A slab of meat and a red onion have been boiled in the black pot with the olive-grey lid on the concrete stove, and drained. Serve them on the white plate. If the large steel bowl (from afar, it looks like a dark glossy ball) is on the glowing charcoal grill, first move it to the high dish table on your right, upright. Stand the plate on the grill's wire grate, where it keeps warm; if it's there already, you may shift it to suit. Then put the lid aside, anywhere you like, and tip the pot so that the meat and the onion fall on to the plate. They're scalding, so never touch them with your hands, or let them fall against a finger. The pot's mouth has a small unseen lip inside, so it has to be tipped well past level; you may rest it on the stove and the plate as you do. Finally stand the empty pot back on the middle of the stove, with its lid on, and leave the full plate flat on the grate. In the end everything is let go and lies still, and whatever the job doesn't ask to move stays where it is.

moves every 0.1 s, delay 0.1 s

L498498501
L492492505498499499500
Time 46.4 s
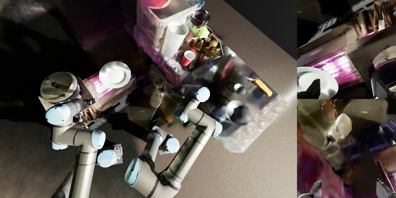C570 R565691340489587548402498481088 L414691311490587548402499481087

L483483510496498498500
L473475516494497496500
L461470521494496495500
L448468525494495493500
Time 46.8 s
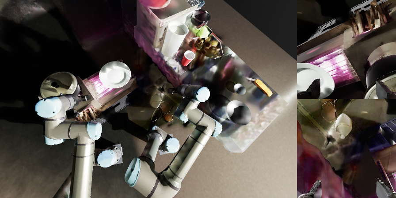C570 R565691340489587548402498481088 L408685314492590544402502479087

L435468526495494491500
L421470525496494490500
L410475521497493489500
L399480514499493489500
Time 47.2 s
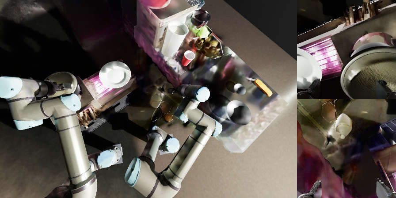C570 R565691340489587548402498481088 L383673323499592538405511471087

L395486504502493489500
L395491494504493490500
L403496486505493492500
L416499482504494493500
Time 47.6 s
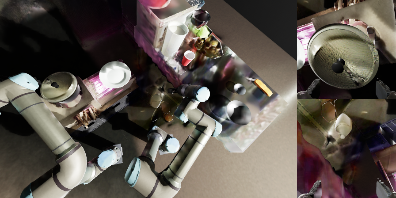C570 R565691340489587548402498481088 L346668323508591541410524464087

L435501482504496495500
L459502487503497497500
L482501494
L496501499
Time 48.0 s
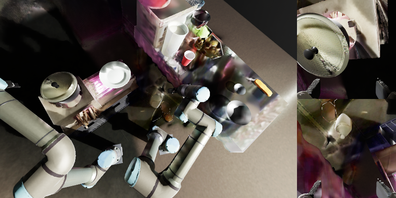C570 R565691340489587548402498481088 L325668317511588546414531460087

hold
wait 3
R499498502
R495494507500498500500
R489487516501496499500
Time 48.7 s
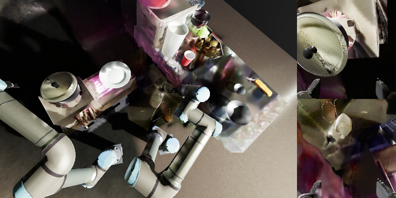C570 R565691340489587548402498481088 L324669317510588546414531460087

R481481526501493499500
R472476535502491498500
R462472543502489499500
R449470550502488498500
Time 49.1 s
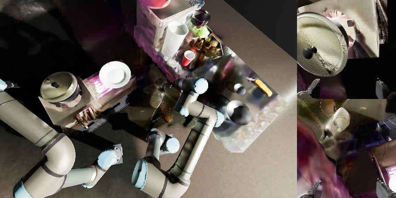C570 R557684349486587548404500472088 L324669317511588546414531460087

R435470556503486499500
R418472558504485499500
R401475557504484500500
R381479553504484500500
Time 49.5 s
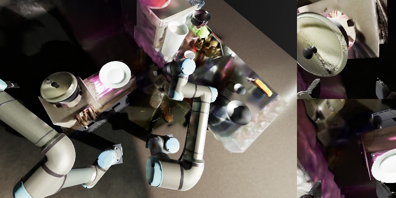C570 R532673369479585549410503456088 L324669317511588546414531460087

R364485545505483501500
R348491532505483503500
R399496515503489502500
R393500504503489502500
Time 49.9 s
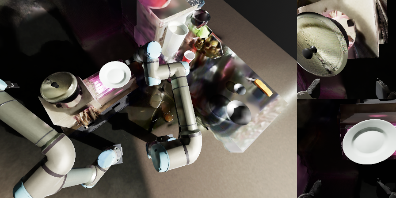C570 R484668382467581548421504439088 L324669317511588546414531460087

R376503492504488503500
R387503491503489503500
R389507479502490503500
R380510466502489504500
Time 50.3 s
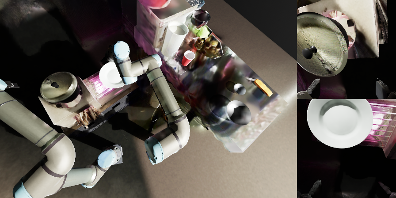C570 R446668380458578546430504429088 L324669317511588546414531460087

R392509468502490504500
R401513459501491504500
R399514449502491504500
R409513453501492503500
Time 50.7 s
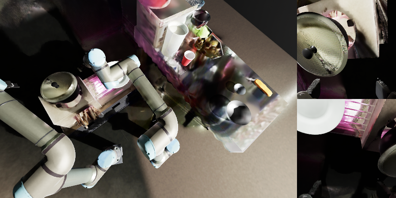C570 R408672366449575542438502421088 L324669317511588546414531460087

R423513452501493503500
R428513448500493503500
R412517433501491504500
R438514448500494503500
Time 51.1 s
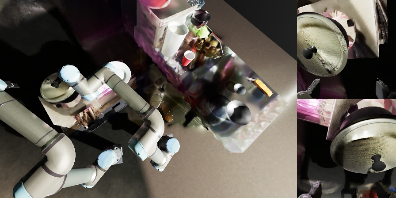C570 R377677346442572537447501415088 L324669317511588546414531460087

R462509467500496502500
R484504485
R495501496
hold
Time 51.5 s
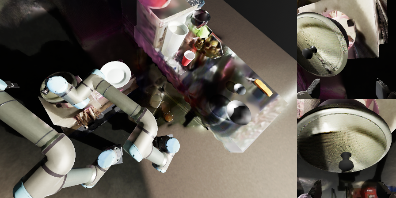C570 R364679334438571535451500413088 L324669317511588546414531460087

hold
hold
R497506502500500500472
R495512503500500500472
R493516505500500500473
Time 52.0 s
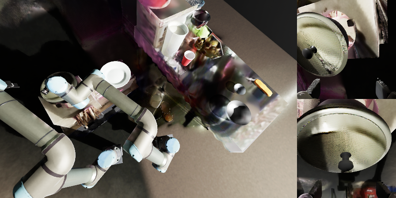C570 R363680334438571535451500413078 L324669317511588546414531460087

R493517505500500500490
R493516505
R494516505
R496511503
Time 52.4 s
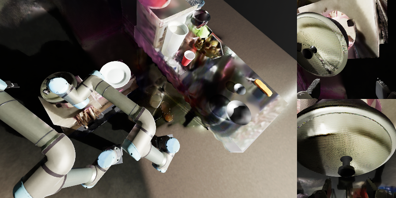C570 R361686336438570535451500413060 L324669317511588546414531460087

R496511504
R495512504
R494516505
R494516506
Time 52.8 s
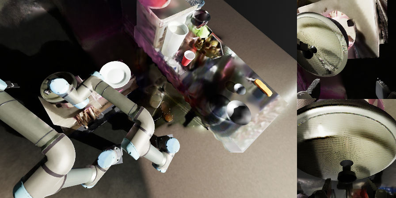C570 R359689337438570535451500413060 L324669317511588546414531460087

R494517506
R494516506
R496510504
R498506502501501499460
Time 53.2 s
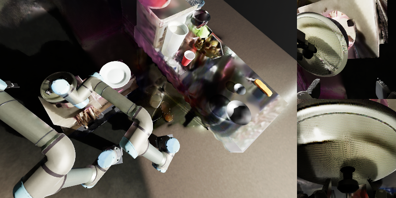C570 R357695339438570535451500413060 L324669317511588546414531460087

R500502501501501499460
R500501501500500500460
R500501500499500500460
R500501501500500500465
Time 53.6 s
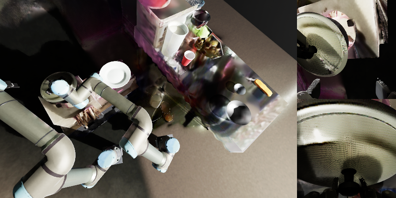C570 R356695339438570535451500413035 L324669317511588546414531460087

R501501501500500499465
R500500500500500500465
hold
hold
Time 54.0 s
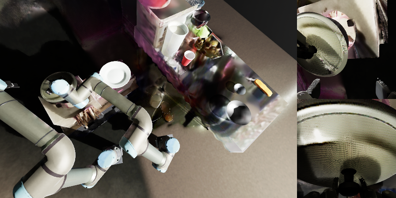C570 R357696339439571535451500413035 L324669317511588546414531460087

hold
hold
R500476500
R500452500
R499456500
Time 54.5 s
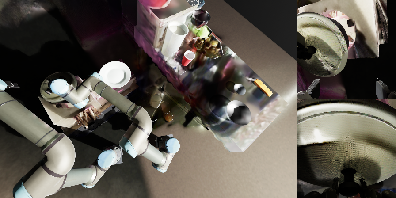C570 R357692339439571535450500413035 L324669317511588546414531460087

R500481500
hold
hold
R500497500
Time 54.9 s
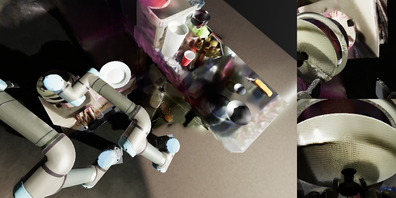C570 R357684339439571535450500413035 L324669317511588546414531460087

R500497500
R500497500
hold
hold
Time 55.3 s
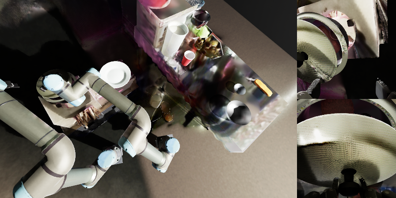C570 R357684339439571535450500413035 L324669317511588546414531460087

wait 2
R506496506
R525486521500503500490
R554472544500506500490
R586458564500511500490
R614447574500513500490
R581463549500509500490
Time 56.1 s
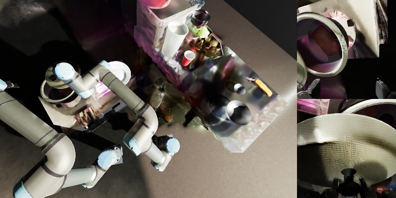C570 R377673356442571540443500418035 L324669317511588546414531460087

R598460547500510500490
R622457545499513499490
R612461541500513499490
R616461527500513500490
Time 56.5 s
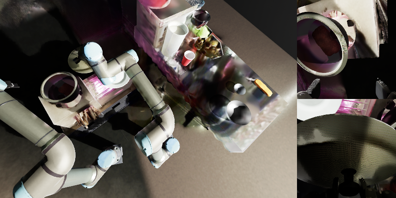C570 R417657376449571549431500427035 L324669317511588546414531460087

R633463517500515500490
R622467515500514500490
R616470498500514500490
R623476486499515500490
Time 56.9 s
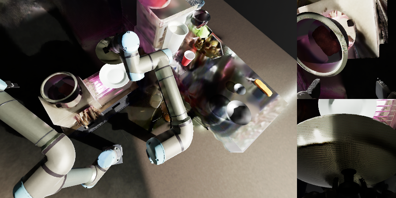C570 R458644383458571557420501440035 L324669317511588546414531460087

R611478486500514500490
R596484474500513500490
R595491464500515500490
R622491447500520500490
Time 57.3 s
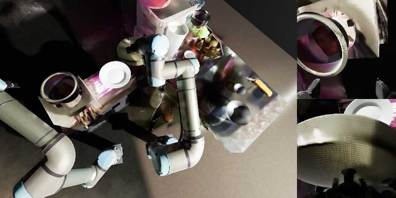C570 R497637377468571563411500455035 L324669317511588546414531460087

R597498444500517501490
R576503448500515501490
R556506455500512500490
R538507465500510500490
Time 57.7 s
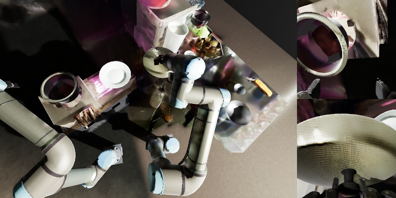C570 R532636358482571568403500475035 L324669317511588546414531460087

R521506479500506500490
R509504491
R502502499
hold
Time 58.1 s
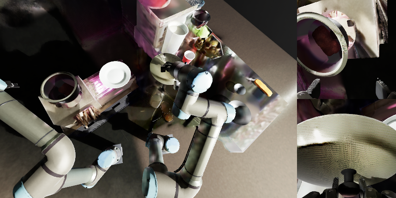C570 R540637351487570570402500482035 L324669317511588546414531460087

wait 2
L507533514490503496500
L526592535471508489500
L536614541462511488500
L526573525475508493500
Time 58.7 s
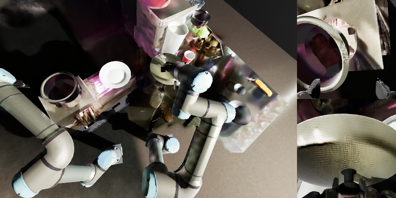C570 R540637351487570570402500482035 L329687324520594526414530459087

L508521506492503498500
hold
hold
hold
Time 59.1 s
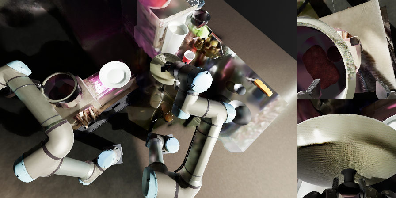C570 R540637351487570570402500482035 L334699328525596512413528459087

hold
L501506501500500500478
L502511502500500500478
L504516502500500500479
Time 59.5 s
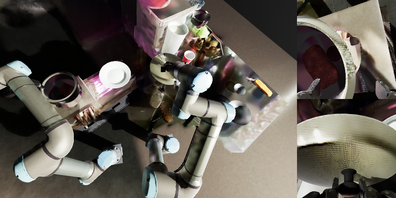C570 R540638351487570570402500482035 L333700328525596511413528459078

L505514502
L506515502
L505514502
L505512501
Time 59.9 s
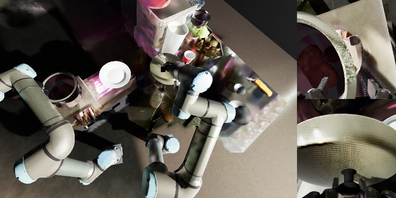C570 R540638351487570570402500482035 L335706329525596511413528459065

L504512501
L505513502
L505515502
L506515502
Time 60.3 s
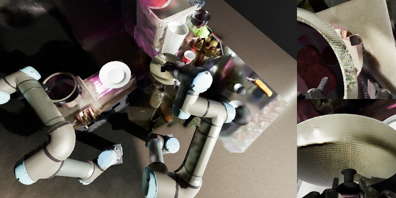C570 R540638351487570570402500482035 L336711330525596511413528459065

L505514502
L505514502
L504512502
L503507501501500501460
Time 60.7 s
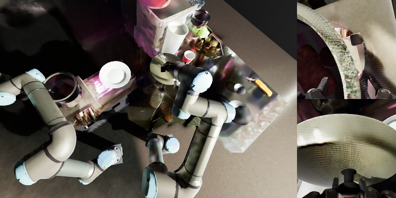C570 R540638351487570570402500482035 L337717330525596511413528459065

L502501501501500501460
L502499500500500501460
L501499500500500500460
L501499500500500500468
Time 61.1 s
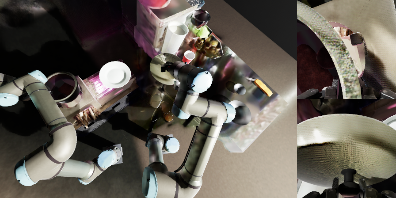C570 R540638351487570570402500482035 L338718331524596512413527459032

L501499500500500500468
L501499500500500500468
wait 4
L501483500
L501467500
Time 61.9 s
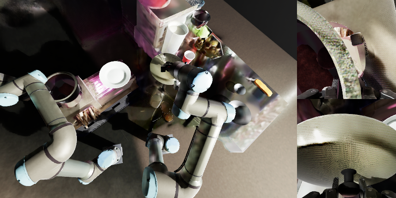C570 R540638351487570570402500482035 L338718330525596512413527459032

L500455501
L499457500500500500471
L504455506501504503472
L509454511501508505472
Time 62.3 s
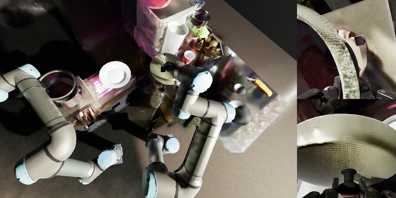C570 R540638351487570570402500482035 L338704331525596511413527459028

L516462518501514508490
L518470521501517509490
L520477523501519511490
L520477523501519511490
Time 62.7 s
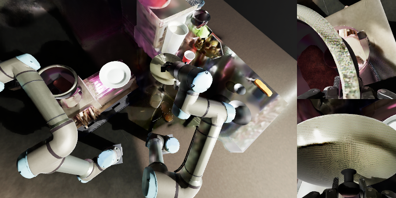C570 R540638351487570570402500482035 L343691337517598508405519475028

L520478523500518511490
L520476522501518511490
L520477523501518511490
L520478522501519510490
